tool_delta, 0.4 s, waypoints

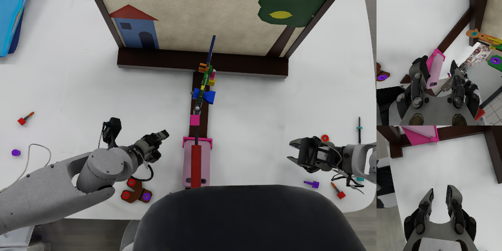R 292 972 90, -74 65 17, 23 0 97, 31. L -79 952 118, 47 79 40, 50 -61 62, 51. Camera 1072, 0 99 17, 100 0 0

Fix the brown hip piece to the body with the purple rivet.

R380433434499489502501 L464405486544530486501
